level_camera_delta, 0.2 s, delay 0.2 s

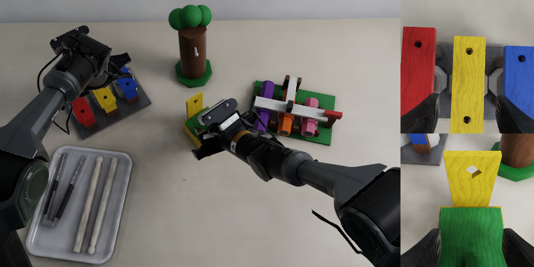R 22 772 374, -47 63 62, 80 0 60, 55. L -240 722 462, -21 92 34, 85 0 53, 51. Camera 856, 0 91 41, 100 0 0

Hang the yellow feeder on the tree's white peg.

R490457513484501489511 L500500500500500500501
